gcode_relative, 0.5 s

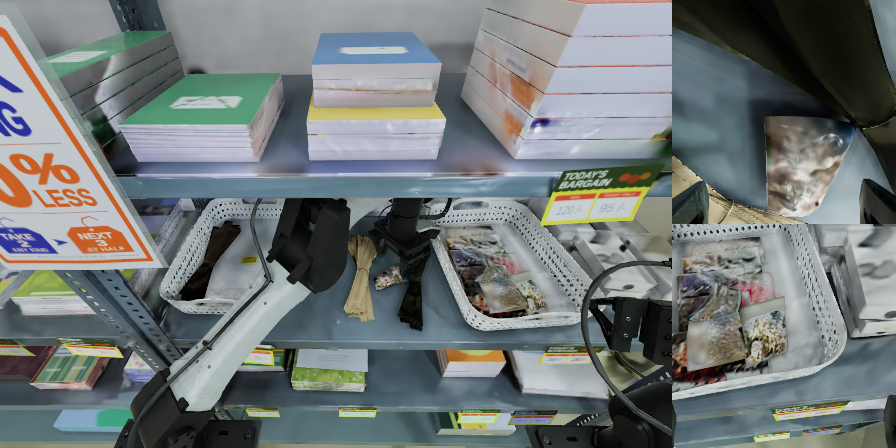R 134 -326 186, 81 -9 -58, -9 -100 2, 98. L 340 -36 46, -8 6 -100, -81 -58 3, 71. Camera -99 77 550, 75 2 -67, 2 -100 -2

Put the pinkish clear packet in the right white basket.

T1 G91 G1 X0.0 Y0.0 Z0.0 A0.0 B0.0 C0.0 S98.2
T2 G91 G1 X-6.1 Y4.6 Z-7.9 A2.0 B1.7 C1.6 S70.3
